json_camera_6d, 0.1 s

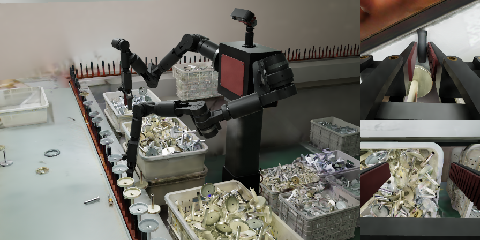R -296 -69 2262, 2 93 36, -34 -33 88, 86. L -240 290 1880, -15 93 35, 6 -34 94, 18. Camera 935, 0 -94 -34
{"right": {"position": [-0.296, -0.069, 2.262], "rotation": [-0.941, 0.136, -0.309, -0.337, -0.335, 0.880], "gripper": 0.086}, "left": {"position": [-0.240, 0.290, 1.880], "rotation": [-0.986, -0.164, 0.003, 0.060, -0.342, 0.938], "gripper": 0.018}}

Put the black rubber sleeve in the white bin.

{"right": {"position": [-0.296, -0.069, 2.262], "rotation": [-0.942, 0.135, -0.308, -0.336, -0.336, 0.880], "gripper": 0.086}, "left": {"position": [-0.241, 0.290, 1.880], "rotation": [-0.986, -0.166, 0.005, 0.062, -0.343, 0.937], "gripper": 0.007}}
